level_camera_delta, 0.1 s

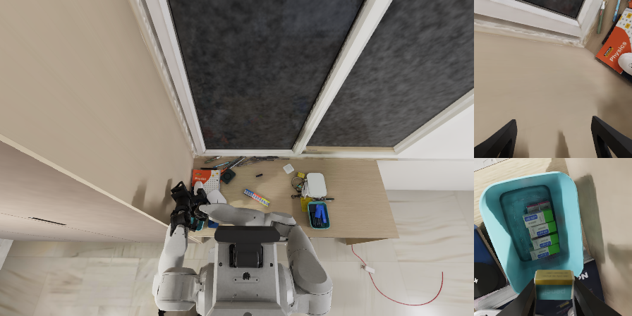R -232 1319 260, -27 96 6, -90 -27 35, 30. L -248 997 322, -14 55 83, 34 81 -48, 65. Camera 1425, 0 90 44, 100 0 0

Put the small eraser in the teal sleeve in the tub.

R501502501499500500493 L500500500500500500499
